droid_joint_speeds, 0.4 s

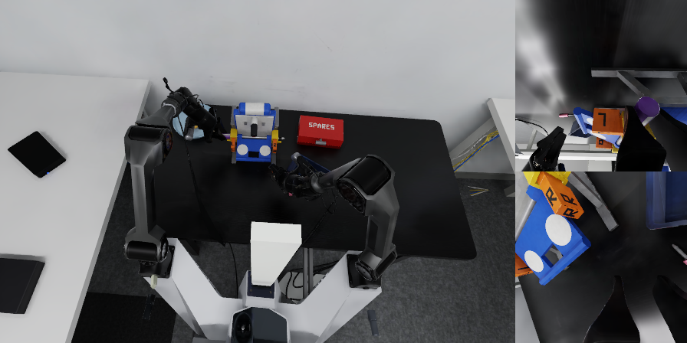R joints 44 113 -40 33 -16 47, 302 -54 82, 53 28 -80, -47 -69 -55, 34. L joints -3 134 -99 -36 64 -78, 456 160 111, 1 -53 -85, 100 1 0, 20. Camera -150 14 988, 46 1 -89, 5 -100 2

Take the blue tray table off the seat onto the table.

[-0.09, 0.00, -0.32, 0.13, 0.46, 0.43, 0.65, 0.00, 0.00, 0.00, 0.00, 0.00, 0.00, 0.92]
